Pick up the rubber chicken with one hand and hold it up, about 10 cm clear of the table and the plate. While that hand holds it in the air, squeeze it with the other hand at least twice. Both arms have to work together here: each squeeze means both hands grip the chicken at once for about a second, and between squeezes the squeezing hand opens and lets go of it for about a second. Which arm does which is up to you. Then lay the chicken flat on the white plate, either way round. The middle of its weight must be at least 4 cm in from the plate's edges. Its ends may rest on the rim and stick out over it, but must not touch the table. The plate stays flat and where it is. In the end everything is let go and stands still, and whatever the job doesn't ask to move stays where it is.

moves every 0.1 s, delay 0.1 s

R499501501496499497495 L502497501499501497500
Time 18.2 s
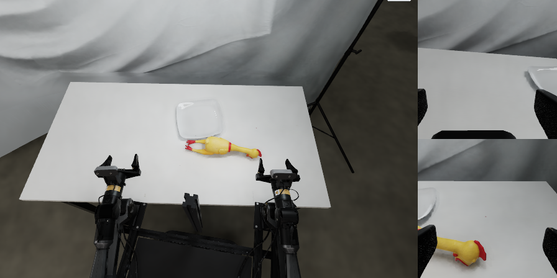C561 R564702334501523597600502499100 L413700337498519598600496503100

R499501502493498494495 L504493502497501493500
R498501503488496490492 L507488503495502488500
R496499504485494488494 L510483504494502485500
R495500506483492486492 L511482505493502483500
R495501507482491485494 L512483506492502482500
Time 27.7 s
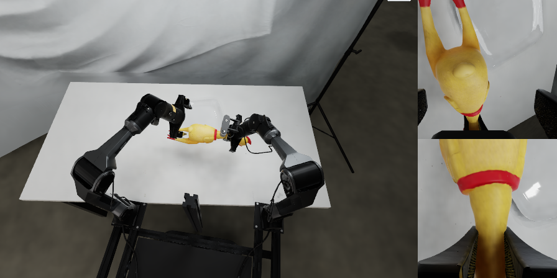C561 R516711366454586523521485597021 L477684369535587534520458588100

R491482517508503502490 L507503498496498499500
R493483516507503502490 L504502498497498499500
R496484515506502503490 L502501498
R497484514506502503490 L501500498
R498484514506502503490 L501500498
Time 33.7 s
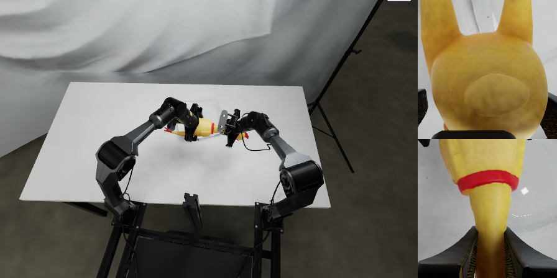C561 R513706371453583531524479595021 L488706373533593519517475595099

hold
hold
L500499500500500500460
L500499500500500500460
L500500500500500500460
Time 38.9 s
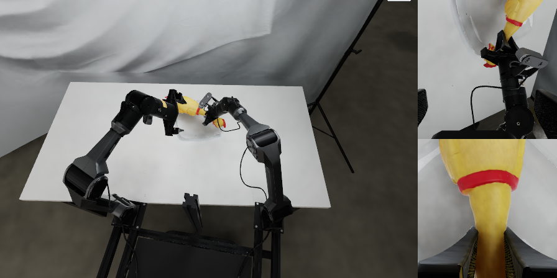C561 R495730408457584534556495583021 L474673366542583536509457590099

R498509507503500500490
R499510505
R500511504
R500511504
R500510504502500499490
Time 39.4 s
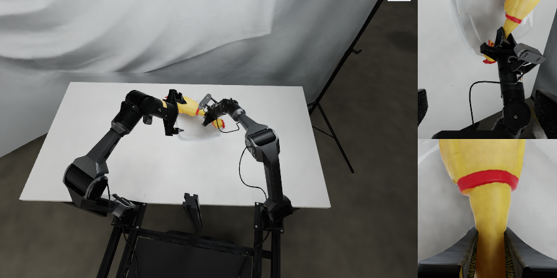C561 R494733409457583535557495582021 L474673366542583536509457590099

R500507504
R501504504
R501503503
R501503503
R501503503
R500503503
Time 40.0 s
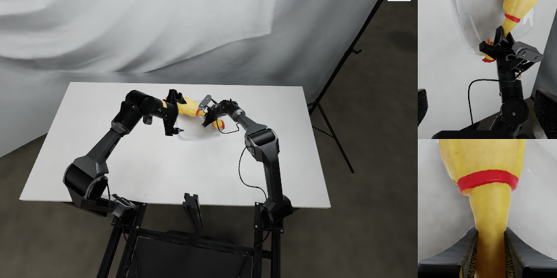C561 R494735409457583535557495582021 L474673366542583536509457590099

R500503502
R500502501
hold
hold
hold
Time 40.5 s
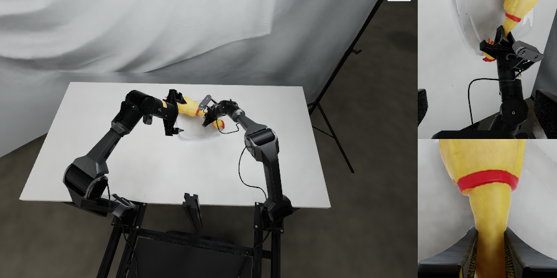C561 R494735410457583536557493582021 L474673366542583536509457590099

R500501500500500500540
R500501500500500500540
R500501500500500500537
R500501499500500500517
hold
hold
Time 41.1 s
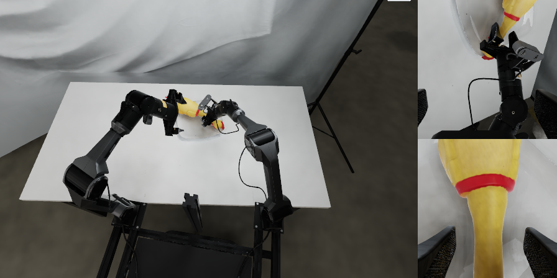C561 R494735410457582537557493582064 L474673366542583536509457590099

hold
hold
R505490496
R510480492
R518466486
R522455481
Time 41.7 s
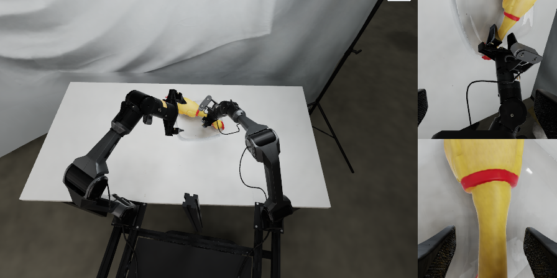C561 R495733408457583537557493582064 L474673366542583536509457590099

R528451479
R530451478
R522468484
R514484491
R507496496
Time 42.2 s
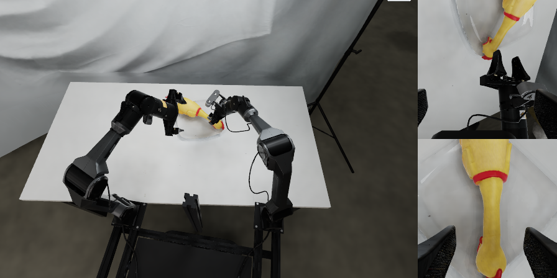C561 R503716401456582538557493582064 L474673366542583536509457590099

R506500497
R505499498
R505498499
R504498500
R503498500
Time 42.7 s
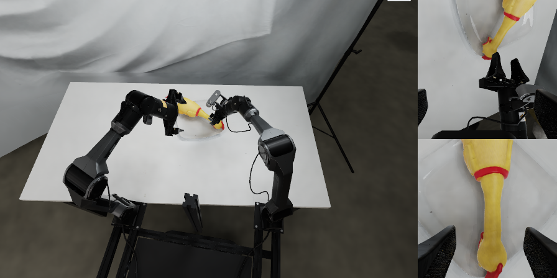C561 R504716400457582537556493582064 L474673366542583536509457590099

R501498500
hold
hold
hold
hold
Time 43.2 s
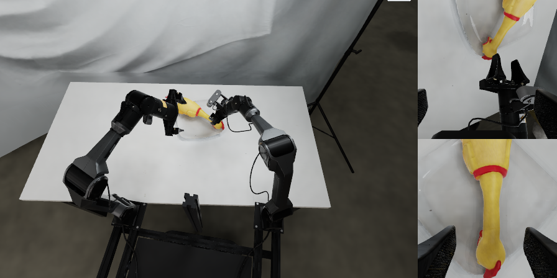C561 R504715400457582537556493582064 L474673366542583536509457590099

hold
hold
hold
hold
hold
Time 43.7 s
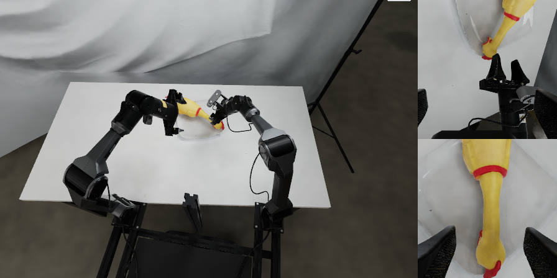C561 R504715400457582537556493582064 L474673366542583536509457590099

hold
hold
hold
hold
hold
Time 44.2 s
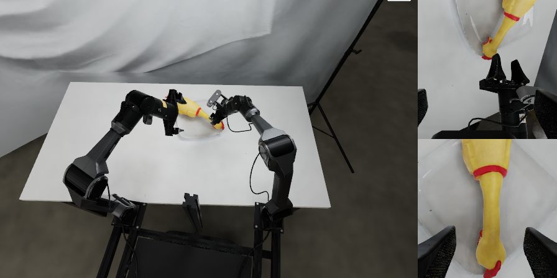C561 R504715400457582537556493582064 L474673366542583536509457590099

done
